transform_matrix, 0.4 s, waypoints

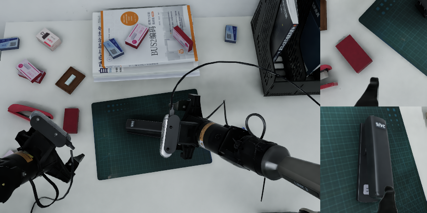R 266 -52 113, 52 49 -70, 85 -16 51, 60. L 199 191 140, 51 -31 -81, -64 -76 -12, 77. Camera -3 -10 854, 38 -2 -93, -3 -100 0
right matrix: -0.141 0.845 0.516 0.266 0.858 -0.156 0.489 -0.052 0.494 0.511 -0.703 0.113; gripper: 0.060
left matrix: 0.575 -0.643 0.506 0.199 -0.577 -0.757 -0.306 0.191 0.580 -0.116 -0.807 0.140; gripper: 0.077

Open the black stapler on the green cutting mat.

right matrix: -0.145 0.913 0.380 0.256 0.669 -0.193 0.718 -0.079 0.729 0.359 -0.583 0.091
left matrix: 0.385 -0.893 0.235 0.222 -0.811 -0.449 -0.375 0.120 0.440 -0.046 -0.897 0.123; gripper: 0.062
